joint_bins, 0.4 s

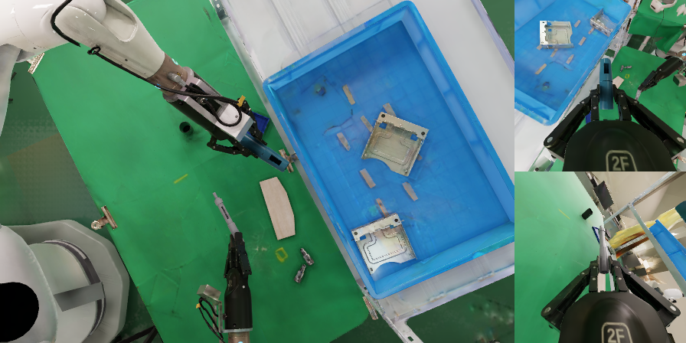R joints 52 -50 -16 32 -56 -89 -86, 402 -105 118, 35 90 -25, 57 0 82, 20. L joints -131 51 73 -65 69 77 -59, 543 70 371, 38 -61 -70, -85 -52 -1, 29. Camera 500 -25 1256, 3 5 -100, 91 -41 0

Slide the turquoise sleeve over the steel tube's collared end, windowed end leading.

128 128 128 128 128 128 128 0 144 106 125 105 120 129 147 0
